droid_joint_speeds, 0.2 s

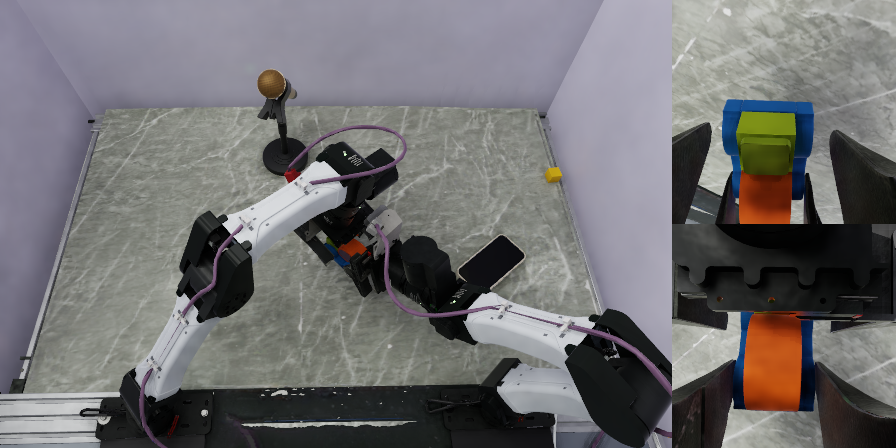R joints 42 69 24 23 -1 0, 259 -62 112, 68 64 -37, 68 -73 -1, 57. L joints -51 132 126 -88 -14 -94, 295 -28 100, 18 18 -97, 69 -72 0, 87. Camera -174 7 968, 51 -3 -86, -3 -100 2

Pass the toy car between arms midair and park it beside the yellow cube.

[0.00, -0.22, -0.13, -0.10, 0.00, 0.00, 0.80, 0.21, -0.03, -0.06, 0.08, 0.00, 0.23, 0.00]
